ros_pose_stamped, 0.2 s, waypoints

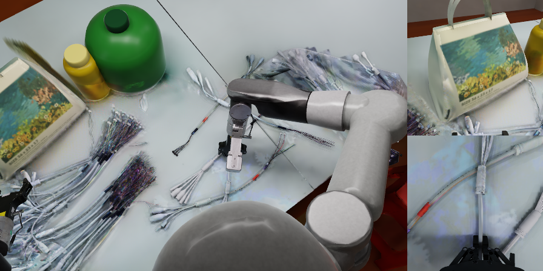R 312 -255 13, -26 26 -93, 68 74 2, 6. L 567 317 169, 78 -24 -58, -29 -96 0, 69. Camera 108 2 1091, 28 -20 -94, -59 -81 0
right_pose: {position: {x: 0.3117, y: -0.2551, z: 0.0135}, orientation: {x: -0.355, y: -0.915, z: -0.076, w: 0.173}}
right_gripper: {position: 0.0062}
left_pose: {position: {x: 0.5665, y: 0.3170, z: 0.1686}, orientation: {x: 0.880, y: -0.130, z: 0.453, w: 0.067}}
left_gripper: {position: 0.0694}

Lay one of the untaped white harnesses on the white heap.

right_pose: {position: {x: 0.3117, y: -0.2551, z: 0.0136}, orientation: {x: -0.353, y: -0.916, z: -0.076, w: 0.173}}
right_gripper: {position: 0.0000}
